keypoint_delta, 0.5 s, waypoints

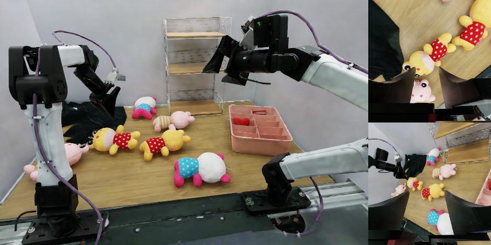R 103 183 631, -53 21 82, 79 47 39, 82. L -309 371 729, 38 88 29, 78 -13 -61, 52. Camera 533, 0 50 86, 100 0 0

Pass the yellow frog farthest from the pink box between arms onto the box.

R500500500 L490531519512490470527505471
